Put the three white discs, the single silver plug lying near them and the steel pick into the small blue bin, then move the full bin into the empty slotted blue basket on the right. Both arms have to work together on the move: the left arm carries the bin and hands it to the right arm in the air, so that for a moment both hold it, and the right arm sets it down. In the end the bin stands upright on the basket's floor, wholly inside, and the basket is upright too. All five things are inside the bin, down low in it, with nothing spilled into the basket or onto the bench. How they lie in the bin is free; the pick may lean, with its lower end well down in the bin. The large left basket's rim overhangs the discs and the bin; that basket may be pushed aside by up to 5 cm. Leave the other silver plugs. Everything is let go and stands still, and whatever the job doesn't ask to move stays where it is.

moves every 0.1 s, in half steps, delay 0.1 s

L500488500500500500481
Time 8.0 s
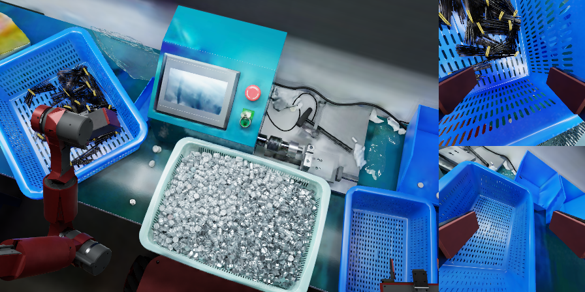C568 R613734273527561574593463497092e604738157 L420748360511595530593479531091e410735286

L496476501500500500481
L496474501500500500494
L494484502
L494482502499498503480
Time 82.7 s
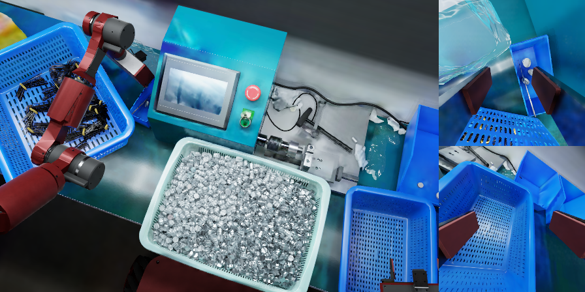C568 R613734273527561574593463497092e604738157 L442753408518598512573495432051e410700326

hold
L500512500
L501524502
L501524502
L498524501
L498522501
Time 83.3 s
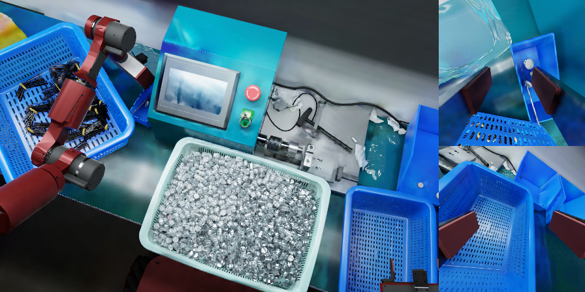C568 R613734273527561574593463497092e604738157 L442757409518598512573495432051e410701325

L500520500
L500514500
L500514500
L500516500
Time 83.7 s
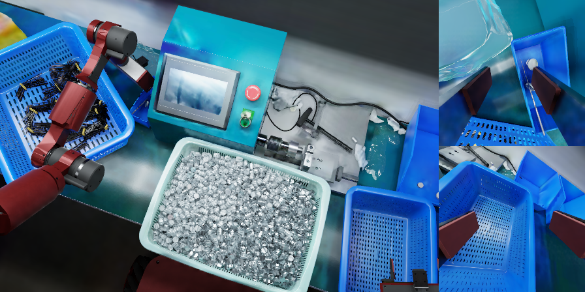C568 R613734273527561574593463497092e604738157 L442761409518598512573495432051e409702325

L500514500
L499508498
L500506500
L500510500
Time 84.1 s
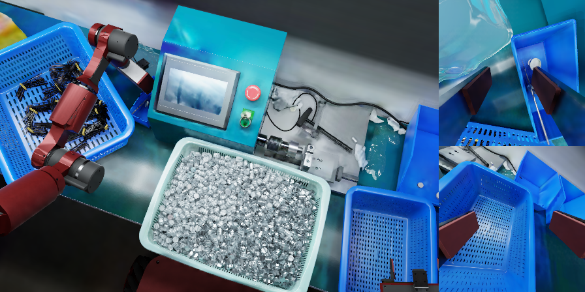C568 R613734273527561574593463497092e604738157 L442764409518598512573495432051e409703325

L500506500500500500489
L500502500500500500489
L500502500500500500482
L500502500500500500484
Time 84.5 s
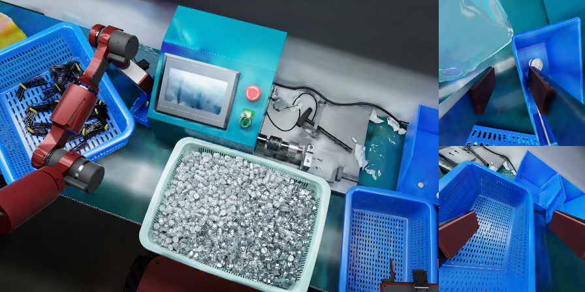C568 R613734273527561574593463497092e604738157 L442765409518598512573495432036e409703324

L497502499500500500481
L498502501500500500484
L500502500500500500493
hold
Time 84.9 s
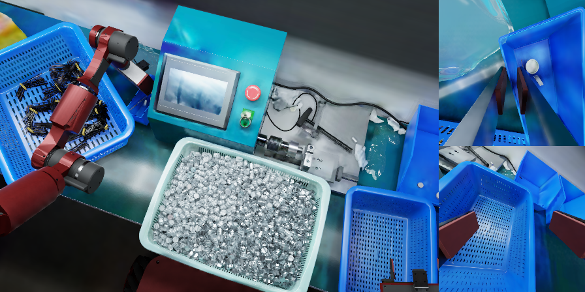C568 R613734273527561574593463497092e604738157 L442765409518598512573495432012e409703324

L500502500
hold
L500502500
hold
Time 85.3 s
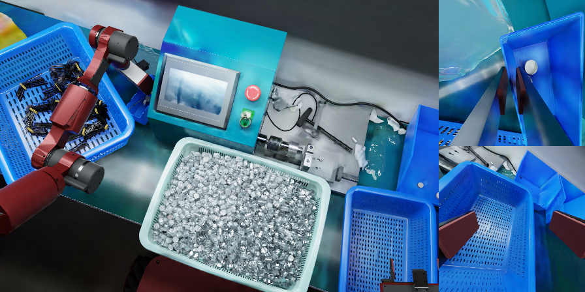C568 R613734273527561574593463497092e604738157 L442765409518598512573495432010e409703324

hold
L500502500
L500502500500500500490
L500500500500500500490
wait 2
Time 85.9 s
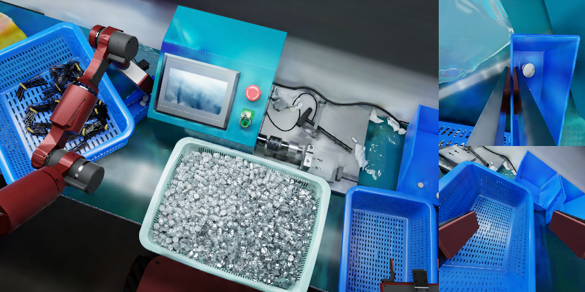C568 R613734273527561574593463497092e604738157 L442765409519597513573495432002e409703324

hold
L501494504502498499498
L502484506506498498498
L501482510509496497498
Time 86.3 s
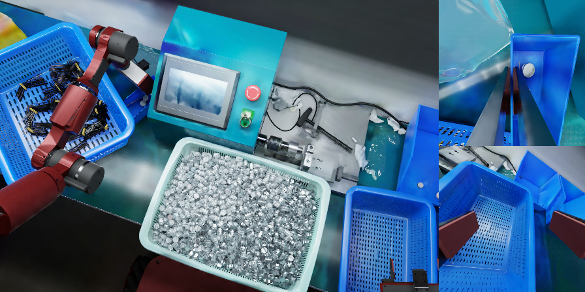C568 R613734273527561574593463497092e604738157 L442764410519597515573496432002e409704324

L500486513509496495498
L500494506505498496498
hold
hold
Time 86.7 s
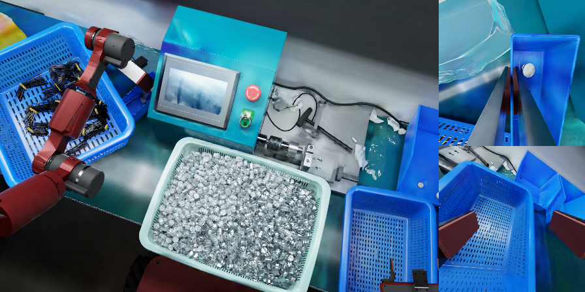C568 R613734273527561574593463497092e604738157 L442762411521596519574497433002e408706322

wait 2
L503486501499496496498
L504474501497492492498
L504482499498494494498
L503482501497490497498
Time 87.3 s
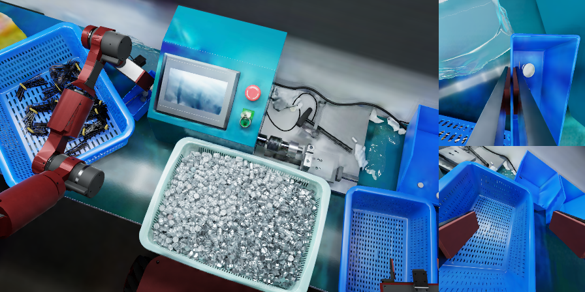C568 R613734273527561574593463497092e604738157 L442760411523596518577494436002e409706322

L504476501494482496498
L504478501496484495498
L502484499499486496498
L501486497499482496498
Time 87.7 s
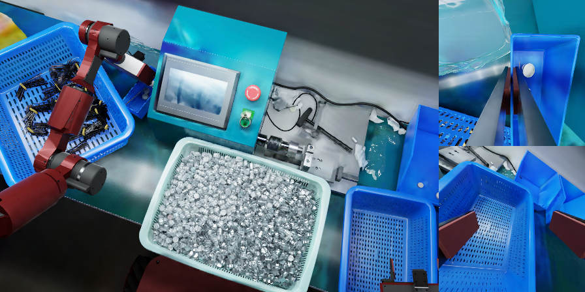C568 R613734273527561574593463497092e604738157 L442756411524595518583490445002e410705323

L501488497499480496498
L501488497499482496498
L501488496499482496498
L501488496499482496498
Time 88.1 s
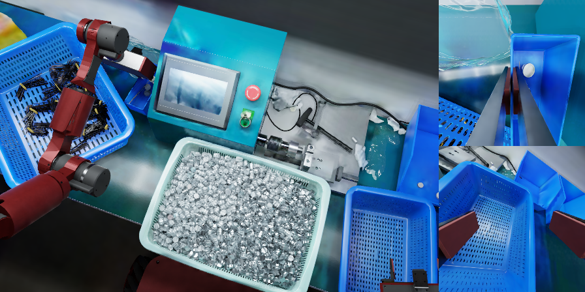C568 R613734273527561574593463497092e604738157 L443752411524595521590487458002e413705322

L506486500492488496498
L508484504486494496498
L508482506483496495498
L507478508483494495498
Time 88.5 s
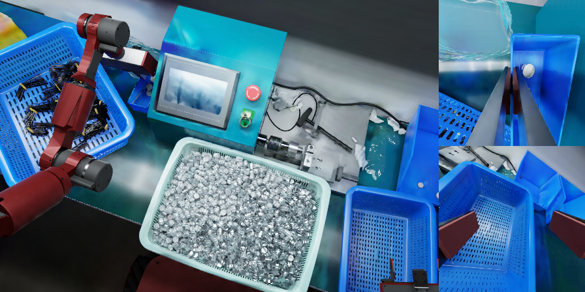C568 R613734273527561574593463497092e604738157 L444751410525596516592481467002e414701324

L502474506489496498498
L497470503494500502498
L496470501495502504498
L498476501494500502498
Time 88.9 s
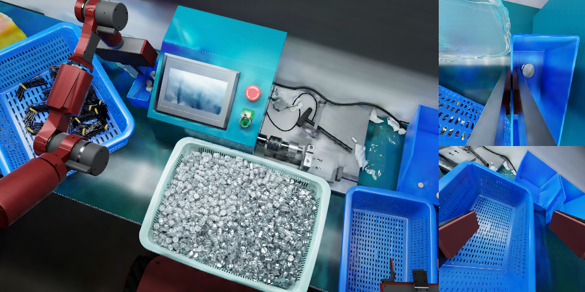C568 R613734273527561574593463497092e604738157 L444745411525597508593479470002e414691329

L498476501
L498474501
L496472501501500502498
L496472499
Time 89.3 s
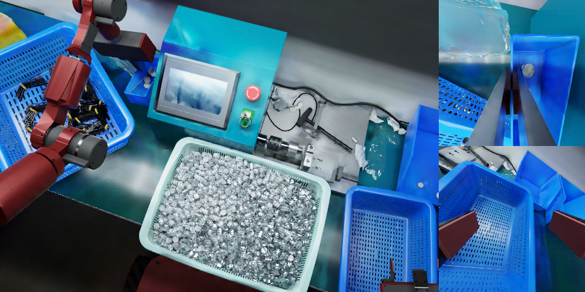C568 R613734273527561574593463497092e604738157 L444741411524597506593479470002e414688331

L497484499
L500484500
L500476500503498501498
L500470500
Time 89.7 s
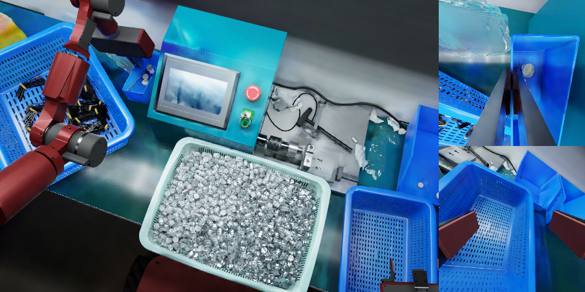C568 R613734273527561574593463497092e604738157 L443736411523597507593479471002e414686332

L499474498
L500480500
L500490500
Le492506501
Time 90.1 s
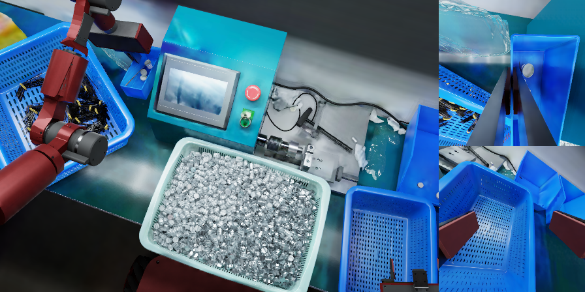C568 R613734273527561574593463497092e604738157 L443731411523597508594480471002e415685332

Le492506501
hold
hold
hold
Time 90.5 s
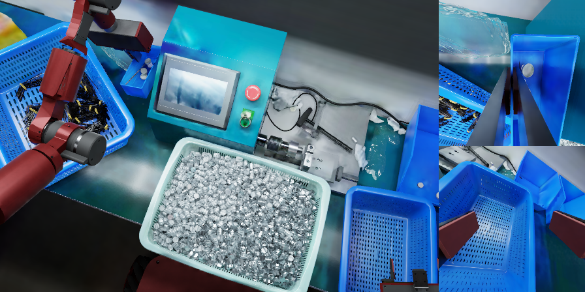C568 R613734273527561574593463497092e604738157 L443730411523597508594480471002e414685333

L500494500503500501498e499504498
L499478496e503506497
L498458488504498505498e505504496
L497438480506496506498e507508495
L496426470508496506498e508510493
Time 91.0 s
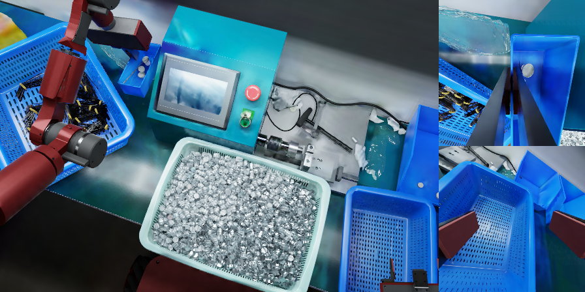C568 R613734273527561574593463497092e604738157 L442724409521597511594483472002e415686332

L494416460511494507498e510510492
L492412448513492506498e512512492
L491414438513492506498e512510492
L488418430512492504498e513508493
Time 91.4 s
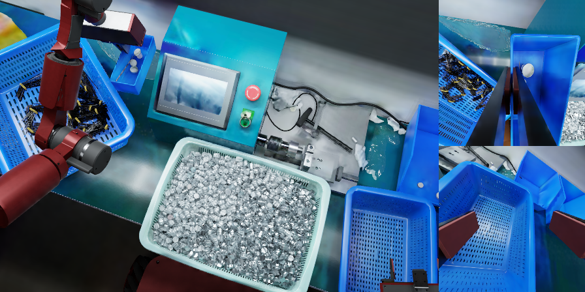C568 R613734273527561574593463497092e604738157 L441704400515597520596490475002e417688331

L486428424511490502498e514508491
L485436421511490502498e512508492
L483452421509492501498e510508492
L484464429510494499498e510508492
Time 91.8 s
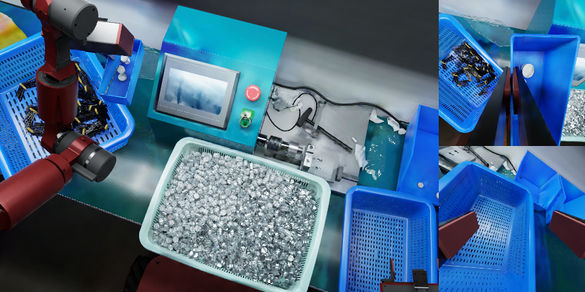C568 R613734273527561574593463497092e604738157 L437688381512594531598494483002e420689329

L486474441508494497498e508506493
L489482455504494499498e507504495
L493492475e504502499
L497498492e500502500
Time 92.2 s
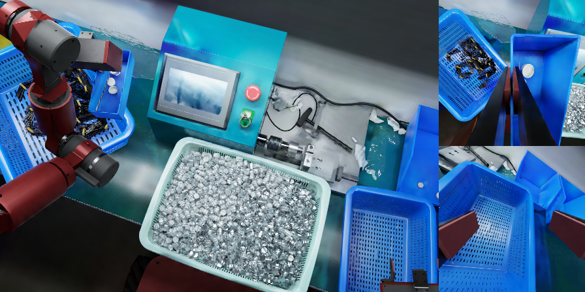C568 R613734273527561574593463497092e604738157 L434684372511593535599493486002e421690328

hold
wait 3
L506500500e502502499
L526504501e508502497
L553508500e516502492
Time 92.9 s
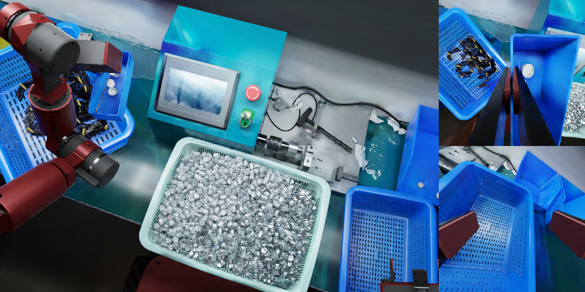C568 R613734273527561574593463497092e604738157 L436684371511593535599493487002e423690328

L578512498498502501498e526500491
L600518495496504501498e533498486
L620524485494504502498e539496484
L635532474494502500498e544496480
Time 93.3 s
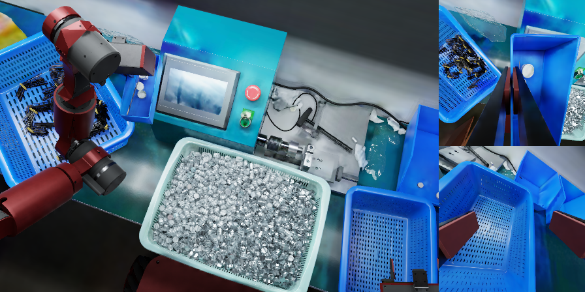C568 R613734273527561574593463497092e604738157 L454687370511594533599493486002e428690325

L645538462494500500498e549496476
L651544447492500501498e552492473
L653550434492500503498e553492471
L644554422494496502498e553490469
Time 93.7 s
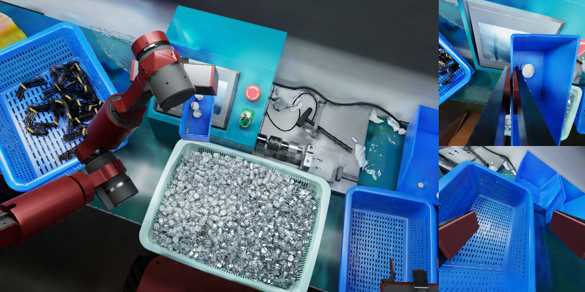C568 R613734273527561574593463497092e604738157 L486696361510596528599493487002e438689320

L638560411494494500498e552490467
L626562407492494503498e551490465
L610560404494492502498e551488463
L596558405496490501498e545488465
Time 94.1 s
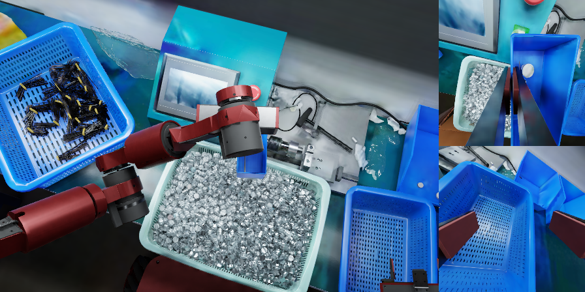C568 R613734273527561574593463497092e604738157 L514708342508597523600493494002e449686313

L581556410496490501498e541488466
L566550422496488501498e537488468
L551542433498488501498e531488472
L538534446501492502498e524490479
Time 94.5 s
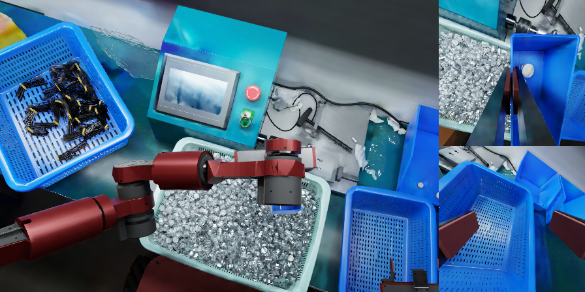C568 R613734273527561574593463497092e604738157 L531720324505598521600494504002e458684307

L527524461500494500498e517492483
L514512478e509496490
L506506494e505498496
L502502499
